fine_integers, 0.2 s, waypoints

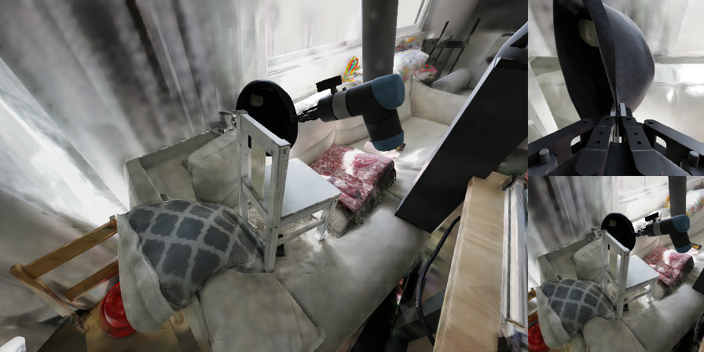R 474 296 510, 88 2 -47, -4 -99 -10, 2. Camera 123 820 822, 52 -51 -68, -74 -67 -6
47377,29588,50967,-26333,1294,-15738,229

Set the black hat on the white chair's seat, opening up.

46867,26439,51012,-26459,508,-12345,20
